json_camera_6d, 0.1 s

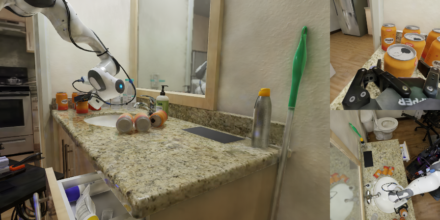R -485 -56 1187, -79 16 59, 58 -10 81, 80. Camera 211, 3 -99 -15
{"arm": {"position": [-0.485, -0.056, 1.187], "rotation": [-0.193, -0.981, 0.014, 0.582, -0.103, 0.806], "gripper": 0.080}}

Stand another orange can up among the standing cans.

{"arm": {"position": [-0.472, -0.068, 1.176], "rotation": [-0.196, -0.980, 0.020, 0.583, -0.100, 0.806], "gripper": 0.081}}
